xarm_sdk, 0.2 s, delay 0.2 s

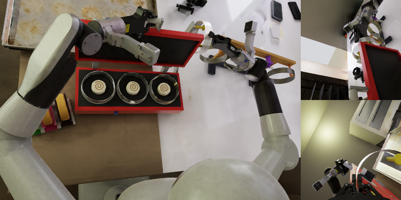R 579 -251 308, 45 88 19, 42 -2 -91, 4. L 582 -8 348, 48 -83 -27, -46 2 -89, 19. Camera 153 203 864, 29 -31 -91, -11 -95 29
right.set_servo_cartesian([578.8, -250.9, 308.4, -78.3, -22.3, -31.4])
right.set_gripper_position(44)
left.set_servo_cartesian([582.4, -7.5, 347.8, -106.7, -22.0, -143.6])
left.set_gripper_position(238)

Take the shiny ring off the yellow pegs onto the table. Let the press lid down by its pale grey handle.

right.set_servo_cartesian([582.0, -251.9, 310.6, -78.3, -22.2, -31.6])
right.set_gripper_position(0)
left.set_servo_cartesian([588.3, -7.9, 347.6, -106.4, -21.6, -143.3])
left.set_gripper_position(0)
